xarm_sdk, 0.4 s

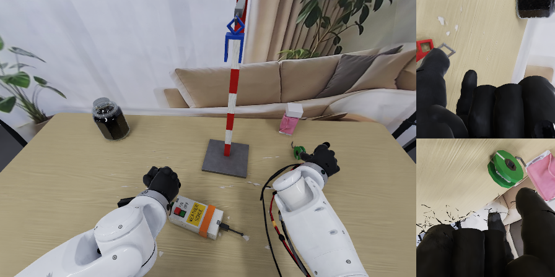R 574 -367 84, 91 6 -41, -9 99 -5, 32, tips 7 -127 205, 17 -160 195, -4 -128 129, 4 -129 100, 23 -132 101. L 423 146 114, 18 49 -86, 93 -36 -1, 31, tips -17 140 196, -5 173 188, -21 139 96, -6 135 87, 10 128 81. Camera 161 -12 621, 68 1 -74, 0 -100 -1
right.set_servo_cartesian([573.8, -367.3, 84.0, -173.6, 65.5, -169.0])
right.set_gripper_position(282)
right.move_thumb(7.1, -126.6, 204.7)
right.move_index(17.2, -160.4, 194.9)
right.move_middle(-4.1, -128.2, 128.6)
right.move_ring(4.4, -128.6, 100.2)
right.move_little(23.4, -131.8, 101.2)
left.set_servo_cartesian([422.6, 146.0, 114.0, -179.5, -31.2, 68.6])
left.set_gripper_position(281)
left.move_thumb(-17.3, 139.9, 195.8)
left.move_index(-4.9, 173.2, 188.4)
left.move_middle(-20.7, 138.6, 96.1)
left.move_ring(-5.9, 135.0, 86.9)
left.move_little(10.5, 127.7, 80.7)

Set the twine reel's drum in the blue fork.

right.set_servo_cartesian([588.3, -369.9, 61.0, -178.1, 66.3, -173.3])
right.set_gripper_position(272)
right.move_thumb(7.1, -126.4, 204.8)
right.move_index(17.2, -160.5, 195.0)
left.set_servo_cartesian([422.6, 145.9, 114.0, -179.5, -31.2, 68.6])
left.set_gripper_position(312)
left.move_thumb(-16.9, 140.0, 195.7)
left.move_index(-4.6, 172.7, 188.1)
